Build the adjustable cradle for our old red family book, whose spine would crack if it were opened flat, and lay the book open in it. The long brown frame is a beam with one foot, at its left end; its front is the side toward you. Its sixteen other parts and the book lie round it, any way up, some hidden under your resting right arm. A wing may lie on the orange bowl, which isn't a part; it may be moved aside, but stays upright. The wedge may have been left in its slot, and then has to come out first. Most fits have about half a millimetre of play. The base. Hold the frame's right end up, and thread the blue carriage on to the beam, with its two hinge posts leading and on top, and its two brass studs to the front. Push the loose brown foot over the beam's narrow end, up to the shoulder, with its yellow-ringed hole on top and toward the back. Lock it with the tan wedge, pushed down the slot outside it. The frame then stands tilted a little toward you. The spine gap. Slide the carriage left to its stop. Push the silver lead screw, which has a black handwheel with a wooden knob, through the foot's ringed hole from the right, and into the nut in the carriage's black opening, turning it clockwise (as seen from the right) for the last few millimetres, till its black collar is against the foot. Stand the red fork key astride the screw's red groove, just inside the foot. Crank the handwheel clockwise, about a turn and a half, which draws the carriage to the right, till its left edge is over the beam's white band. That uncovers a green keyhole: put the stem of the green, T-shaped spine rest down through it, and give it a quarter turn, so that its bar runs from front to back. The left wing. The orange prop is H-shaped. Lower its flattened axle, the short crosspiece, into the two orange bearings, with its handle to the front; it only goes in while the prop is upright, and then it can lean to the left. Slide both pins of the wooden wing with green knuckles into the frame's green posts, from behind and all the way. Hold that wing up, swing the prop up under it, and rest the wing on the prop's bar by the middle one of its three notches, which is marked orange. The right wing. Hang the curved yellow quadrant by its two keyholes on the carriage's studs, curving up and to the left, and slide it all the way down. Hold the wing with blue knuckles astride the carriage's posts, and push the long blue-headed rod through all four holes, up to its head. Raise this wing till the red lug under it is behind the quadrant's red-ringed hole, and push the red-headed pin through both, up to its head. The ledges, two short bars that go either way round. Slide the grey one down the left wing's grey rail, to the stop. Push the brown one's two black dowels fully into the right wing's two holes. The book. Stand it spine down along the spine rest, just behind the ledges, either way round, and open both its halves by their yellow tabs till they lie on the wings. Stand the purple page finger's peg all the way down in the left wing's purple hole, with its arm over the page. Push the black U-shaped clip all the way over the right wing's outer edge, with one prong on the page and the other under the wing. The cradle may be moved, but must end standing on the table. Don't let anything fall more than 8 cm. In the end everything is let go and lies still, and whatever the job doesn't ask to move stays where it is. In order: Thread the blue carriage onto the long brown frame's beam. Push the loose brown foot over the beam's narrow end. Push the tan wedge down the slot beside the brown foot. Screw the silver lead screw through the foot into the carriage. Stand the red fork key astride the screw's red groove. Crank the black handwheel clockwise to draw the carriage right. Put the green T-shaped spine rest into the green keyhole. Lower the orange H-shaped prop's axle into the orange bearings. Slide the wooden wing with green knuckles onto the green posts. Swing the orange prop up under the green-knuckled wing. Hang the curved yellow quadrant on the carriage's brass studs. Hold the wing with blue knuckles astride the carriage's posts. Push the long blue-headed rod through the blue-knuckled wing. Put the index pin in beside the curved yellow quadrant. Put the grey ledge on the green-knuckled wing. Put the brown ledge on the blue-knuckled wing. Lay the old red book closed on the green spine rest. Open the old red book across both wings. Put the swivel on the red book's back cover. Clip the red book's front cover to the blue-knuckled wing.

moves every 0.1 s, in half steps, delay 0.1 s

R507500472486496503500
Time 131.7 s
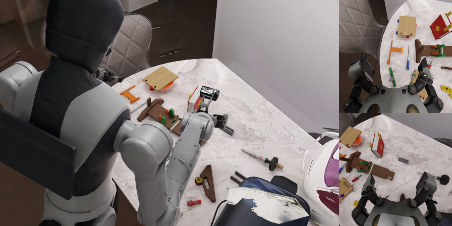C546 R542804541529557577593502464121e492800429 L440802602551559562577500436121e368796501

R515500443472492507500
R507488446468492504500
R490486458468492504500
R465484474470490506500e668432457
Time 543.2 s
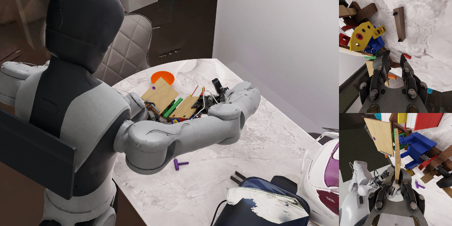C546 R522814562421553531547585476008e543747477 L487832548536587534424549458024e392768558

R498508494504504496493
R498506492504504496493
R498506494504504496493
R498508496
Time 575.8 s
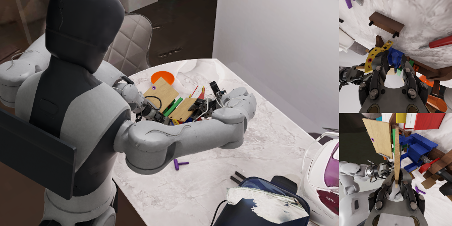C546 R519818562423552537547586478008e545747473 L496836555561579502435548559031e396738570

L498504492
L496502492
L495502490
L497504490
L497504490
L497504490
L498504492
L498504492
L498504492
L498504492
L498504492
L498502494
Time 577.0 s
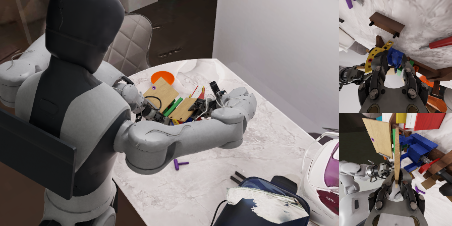C546 R519818562423551537547586478008e545748474 L496837555561579502436548559032e396738570

L498502496
L498500496
L498500496
L498500496
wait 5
L484480499
L468460498500498500500
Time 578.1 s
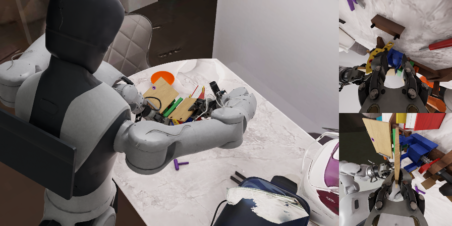C546 R519818562423551537547586478008e545748474 L495836554561579501436549559032e394737570

L461450486492484498500
L462450472482472497500
L468456464478470497500
L470466468478468497500
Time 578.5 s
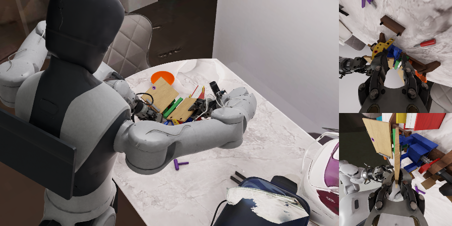C546 R519818562423551537547586478008e545748474 L487827551561579504428553545032e385735572

L474474471478468497500
L475478473480468497500
L477482479480468497500
L477486481478468497500
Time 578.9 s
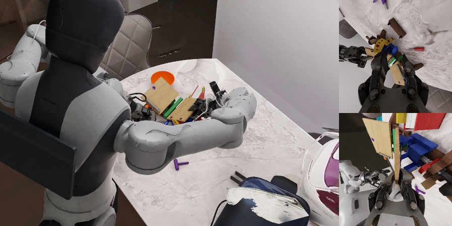C546 R519818562423551537547586478008e545748474 L481822546561579507421559518032e377739572

L481490487478468497500
L481492489480468497500e469534488
L484496493480468497500e471534487
L483498491478468497500
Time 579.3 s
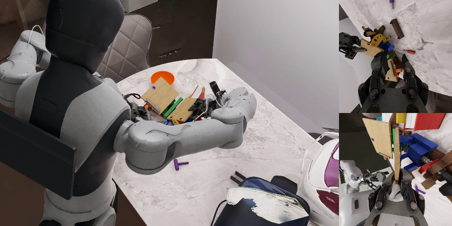C546 R519818562423551537547586478008e545748474 L477820544560579509421561490032e371744570

L484500495478466497500
L486502497480466497500
L486504499480468499500
L486504499478468499500
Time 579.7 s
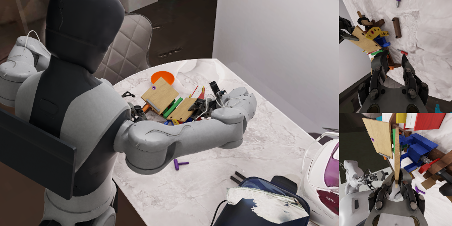C546 R519818562422551537547586478008e545748474 L474820543559580512429559462032e367748568

L486504501480468497500
L486506501480468497500
L486508499480468499500
L488506501480468499500
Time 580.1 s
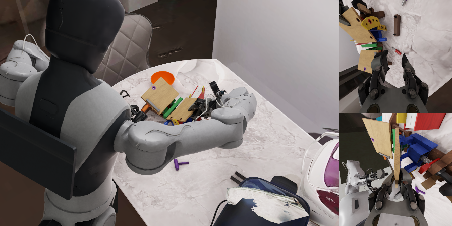C546 R519818562422551537547586478008e545748474 L471821544557581513442552437032e364752566

L488506501478468497500e483526483
L488508505480466497500e481526483
L488512505480466499500
L490512505478468499500
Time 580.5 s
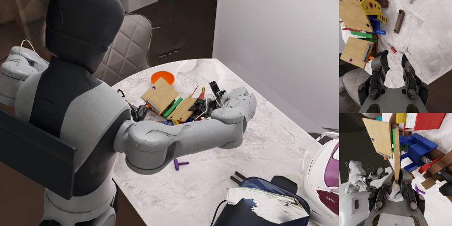C546 R519818562422551537547586478008e545748474 L468822544555582515460541418032e361756563

L491516511480468497500
L491518515480466499500
L493522514480466499500
L495524518480468499500
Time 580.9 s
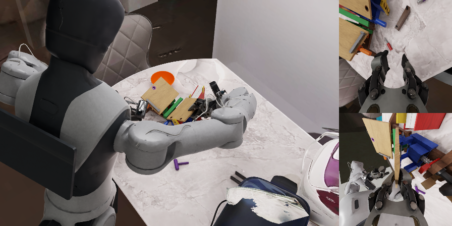C546 R519818562422551537547586478008e545748474 L467825546553584515483528406032e359759561

L497530520478468499500
L499530526480466497500
L501536528480466497500e497530478
L504542530480466499500e501534478
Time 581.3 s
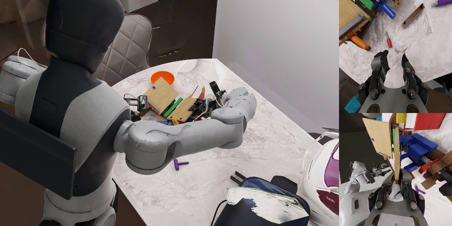C546 R519818562422551537547586478008e545748474 L466831551550585515506513401032e358763558

L506540530484472499500
Re498492506 L507534524488480499500
Re498492506 L505528520490484499500
L505522516492488498500
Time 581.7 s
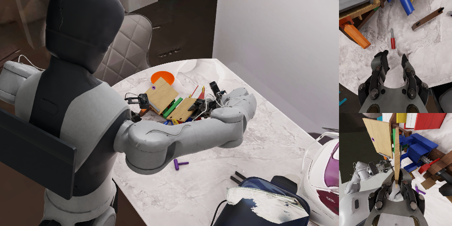C546 R519818562422551537546586478008e545747474 L467838556549586514524502403032e359768555

L503514510496492500500
L504512506
L508512504
L506514504
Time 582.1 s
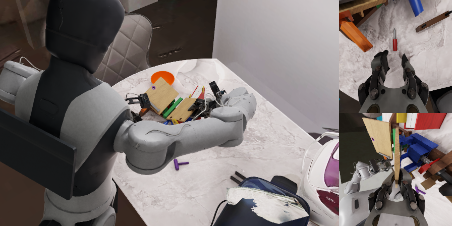C546 R519818562422551537546586478008e545747475 L468841557548587514528500404032e360769554

L506514504
L506516502
L506516502498498500500
L502510500
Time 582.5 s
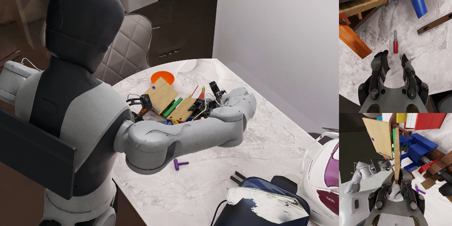C546 R519818562422551537546586478008e545747475 L469843558548586514529499404032e362770554

L500506500
hold
hold
hold
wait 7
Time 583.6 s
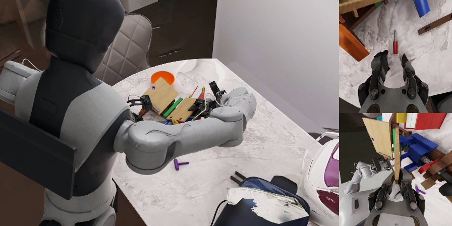C546 R519818562422551537546586478008e545747475 L470844558548587513529499404032e362771554

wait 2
L502510500
L504518500
L502518500
L504516500
L506514500
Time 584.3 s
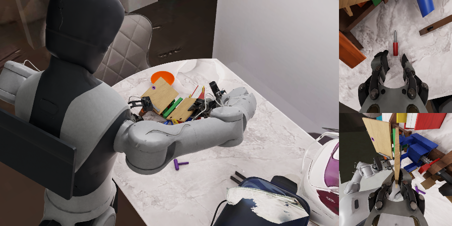C546 R519818562422551536547586478008e545747475 L471847559548586514529498404032e363772553

L506514500
L504512500
L502512500
L504512500
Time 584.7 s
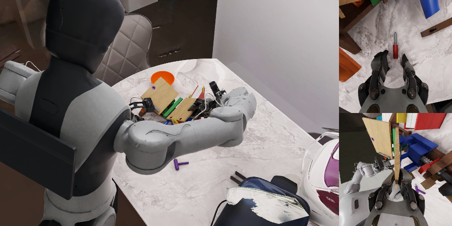C546 R519818562422551536547586478008e545747475 L472849559548586514529498404032e365773553

L502510498
L500504498
L498502498
hold
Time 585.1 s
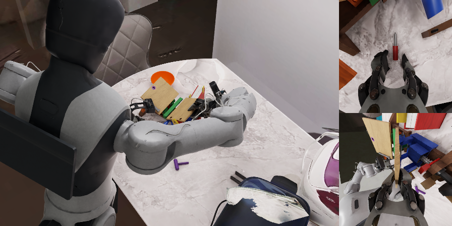C546 R519818562422551536547586478008e545747475 L472850559548586514529498404032e366773553

hold
L498502498502500502468
L498502498502500502468
L500500496500500500481
L502500496498500500488
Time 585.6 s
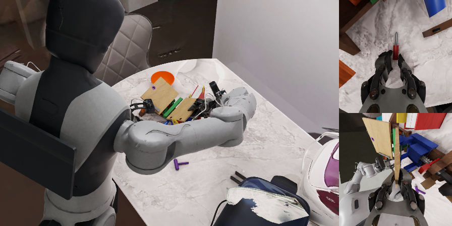C546 R519818562422551536547586478008e545747475 L472851559548587515530500404013e366773552

L500500498498500500488
L500500498500500500488
hold
hold
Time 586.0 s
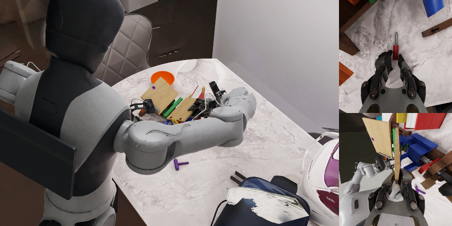C546 R519818562422551536547586478008e545747475 L472851559548587514530499404013e365773553

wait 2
L500474498498500498490
L498448496
L493434488489492489490
L489432475479486481490
L487460481485490487490
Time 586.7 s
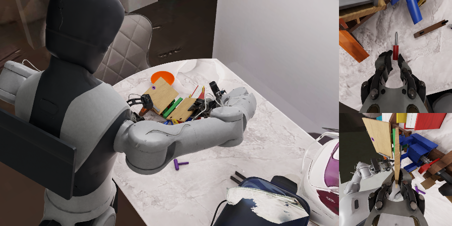C546 R519818562422551536547586478008e545747475 L471841556552585510533492406013e361771553

L497466480485488485490
L502462468475484479490
L508466464473482477490
L514472467475482477490
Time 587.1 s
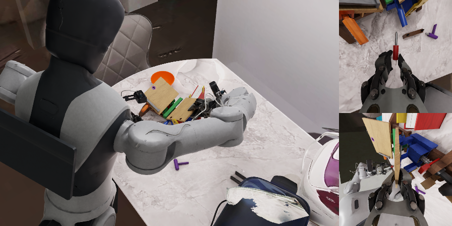C546 R519818562422551536547586478008e545747475 L471833550562579504539473412013e353772549

L520478465473482477490e480528457
L524480467473482477490e486532453
L528482464473482475490
L530482464473482475490
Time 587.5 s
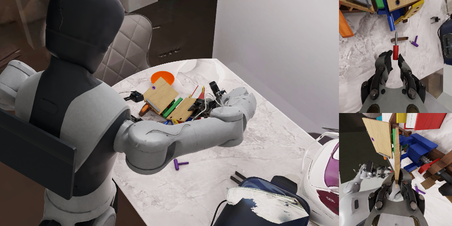C546 R519818562422551536547586478008e545747475 L475829543574567499544450425013e350777541

L532488466473482477490
L536492468473482477490
L544502470471482477490
L550508469471482477490
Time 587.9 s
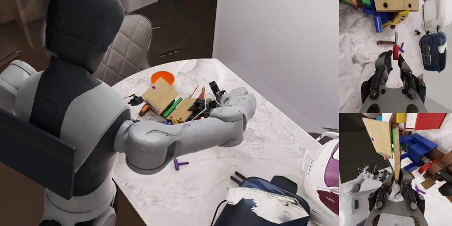C546 R519818562422551536547586478008e545747475 L483826535585553497541430442013e350783532

L531508484483490487490
L528512491490492493490
L536512496489490491490
L536512490487492491490
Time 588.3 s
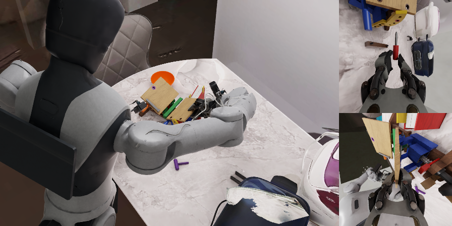C546 R519818562422551537547586478008e545747475 L491828532590543498538419455013e355788526

L528512493490494493490
L520508495492496494490
L514504503
L513502511e514506491
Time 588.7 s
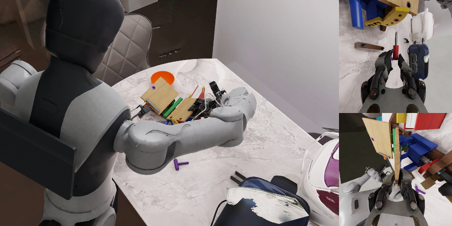C546 R519818562422551537547586478008e545747475 L496829530592539498535415461013e359791522

L513498515e512506493
L511496515
L509498514
L511496517
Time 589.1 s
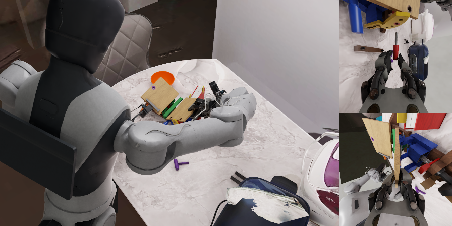C546 R519818562422551537547586478008e545747475 L498829531592539498535415462013e361792521

L507498514
L504496508
L502498504
L502498504
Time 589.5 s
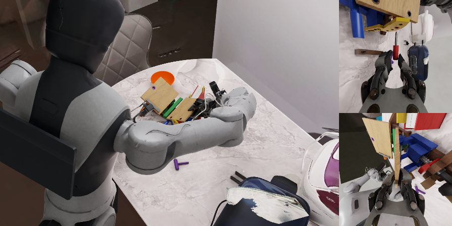C546 R519818562422551537547586478008e545747475 L499829533592539498535415462013e362792522

L502498506
L502498506
L502498504
L500498504
L500498504
L500498504
L500498504
L500498504
L500498504
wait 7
L502498502
L502498504498500498490
L504498506
L504500504
L502500504
